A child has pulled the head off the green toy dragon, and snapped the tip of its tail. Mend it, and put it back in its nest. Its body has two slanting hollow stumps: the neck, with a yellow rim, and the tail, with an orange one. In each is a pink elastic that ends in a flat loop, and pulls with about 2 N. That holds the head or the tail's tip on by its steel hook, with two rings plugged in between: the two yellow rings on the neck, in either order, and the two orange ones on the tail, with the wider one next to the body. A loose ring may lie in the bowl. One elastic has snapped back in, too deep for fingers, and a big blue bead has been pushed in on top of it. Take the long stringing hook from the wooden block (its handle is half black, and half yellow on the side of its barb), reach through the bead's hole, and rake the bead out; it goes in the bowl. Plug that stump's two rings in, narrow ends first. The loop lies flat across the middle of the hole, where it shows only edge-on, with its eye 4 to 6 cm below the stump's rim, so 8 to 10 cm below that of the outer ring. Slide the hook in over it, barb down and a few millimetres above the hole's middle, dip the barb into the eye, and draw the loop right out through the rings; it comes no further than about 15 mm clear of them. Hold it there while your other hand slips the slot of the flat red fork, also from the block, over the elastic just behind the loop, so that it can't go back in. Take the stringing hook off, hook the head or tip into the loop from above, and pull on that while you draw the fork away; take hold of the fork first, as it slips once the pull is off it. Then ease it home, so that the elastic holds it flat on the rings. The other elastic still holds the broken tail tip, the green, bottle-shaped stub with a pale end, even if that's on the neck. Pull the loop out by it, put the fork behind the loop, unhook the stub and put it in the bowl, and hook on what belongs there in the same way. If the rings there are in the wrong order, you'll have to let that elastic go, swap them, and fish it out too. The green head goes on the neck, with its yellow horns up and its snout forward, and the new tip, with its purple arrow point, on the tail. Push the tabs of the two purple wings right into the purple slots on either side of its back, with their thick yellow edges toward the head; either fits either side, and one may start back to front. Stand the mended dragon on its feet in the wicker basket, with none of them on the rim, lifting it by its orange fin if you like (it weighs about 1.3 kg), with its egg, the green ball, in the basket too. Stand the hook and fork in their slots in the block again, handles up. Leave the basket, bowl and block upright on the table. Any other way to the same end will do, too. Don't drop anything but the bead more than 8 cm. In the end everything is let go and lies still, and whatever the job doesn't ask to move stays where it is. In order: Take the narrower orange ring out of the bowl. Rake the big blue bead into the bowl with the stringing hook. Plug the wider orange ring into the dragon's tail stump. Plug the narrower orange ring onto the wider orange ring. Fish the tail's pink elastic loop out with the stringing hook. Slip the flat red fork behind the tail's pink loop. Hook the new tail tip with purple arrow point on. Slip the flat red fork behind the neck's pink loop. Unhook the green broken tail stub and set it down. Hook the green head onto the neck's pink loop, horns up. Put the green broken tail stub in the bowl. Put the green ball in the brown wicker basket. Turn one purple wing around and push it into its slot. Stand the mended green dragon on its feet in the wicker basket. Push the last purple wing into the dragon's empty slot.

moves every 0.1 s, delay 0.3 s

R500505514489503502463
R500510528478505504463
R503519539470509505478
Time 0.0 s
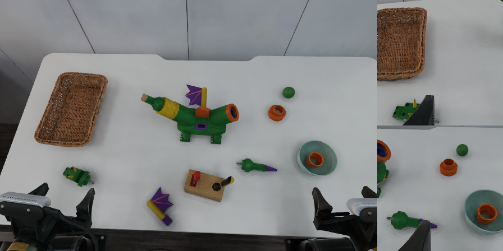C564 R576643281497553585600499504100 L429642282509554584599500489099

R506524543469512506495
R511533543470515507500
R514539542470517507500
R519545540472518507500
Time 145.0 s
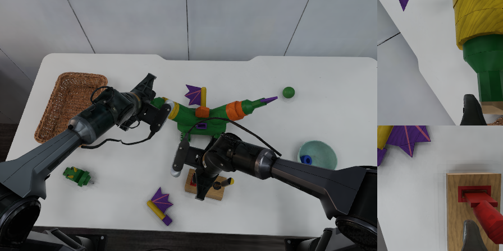C564 R501680299479598504524502597036 L463661350507581558450553431042

hold
hold
R499500500500500500465
R499500500500500500465
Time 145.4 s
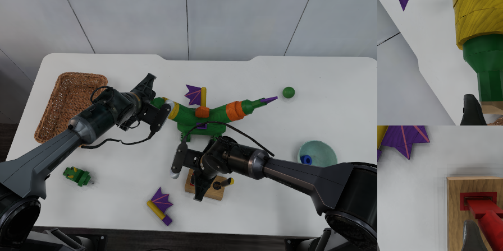C564 R500684300479598504524501597036 L463661350507581558450553431042

R499498500500500500480
R499496501501500500484
R499496501501500500484
R499497501500500500484
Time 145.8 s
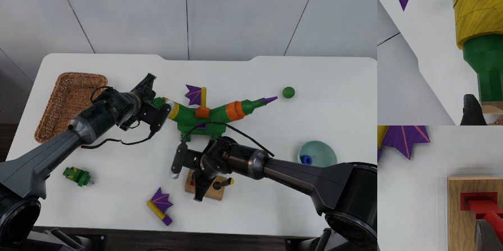C564 R500684300479598504524501597017 L463661350507581558450553431042

R499497501
R500496501
R500497501
R500497501
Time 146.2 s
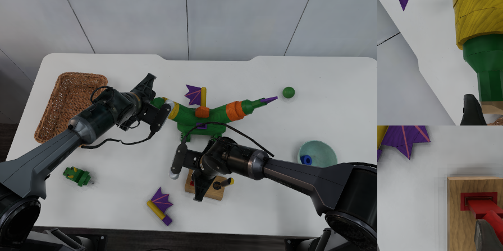C564 R500684300479598504524501597018 L463661350507581558450553431042

R500497501
R500497501
R500498501
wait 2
R500491500 L501509508
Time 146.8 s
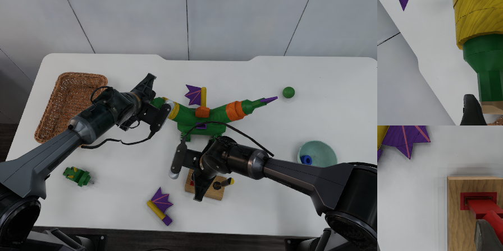C564 R500684300480598504524501597018 L463661350507581558450553431042

R500483500 L501518516501499499500
R500477500 L502520517
R501476500 L502516514
R501476500 L502508508
R501476499 L501503505
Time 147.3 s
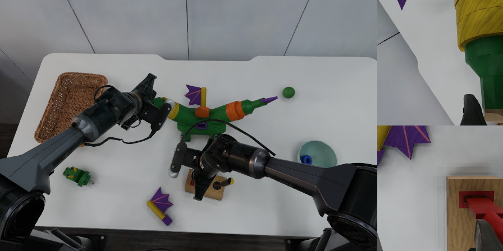C564 R500681300480598504523501597018 L463665353507581558451553431042

R500474499 L501500503
R500472499 L501499503
R499469512500501508490 L501499502
R499466526500501515490 L501499502
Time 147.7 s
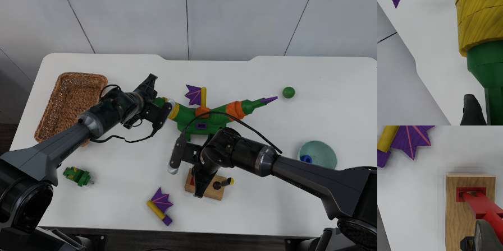C564 R500673300480598504523501597018 L463668355507581558451554431042

R496461545505500523490 L501500502
R492456557509499529490
R489452564516498530490
R488450566520497529490
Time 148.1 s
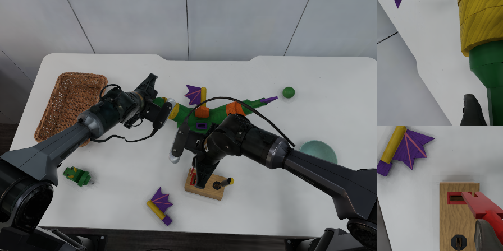C564 R500661307468595504523504597018 L463668356507581558451554431042

R487454566524497526490
R486459567525497524490
R483482549518498515490
R482502531510499508490
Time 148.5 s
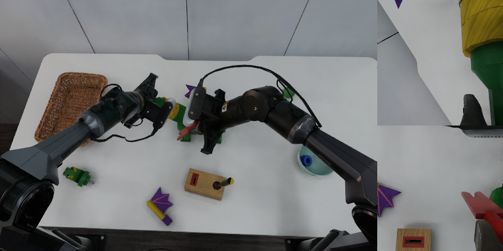C564 R497646328439577519520492598018 L463668356507581558451554431042

R487509514503500503490
R492507506
R495502503
R496500502
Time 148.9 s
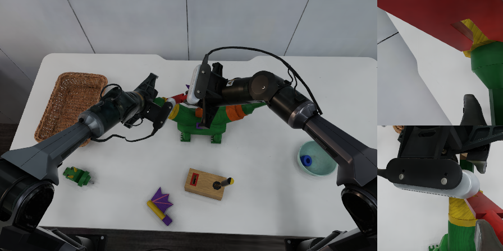C564 R494643340429565528520480596018 L463668356507581558451554431042

R497500502
R497501502
R498501502
R498501501
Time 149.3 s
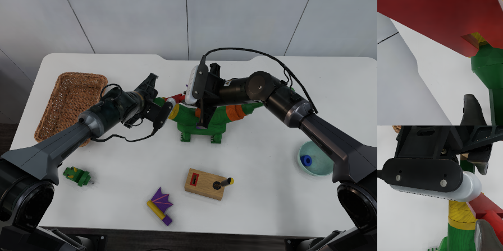C564 R493644341429564528519479596018 L463668356507581558451554431042

hold
hold
hold
L500499500500500500460
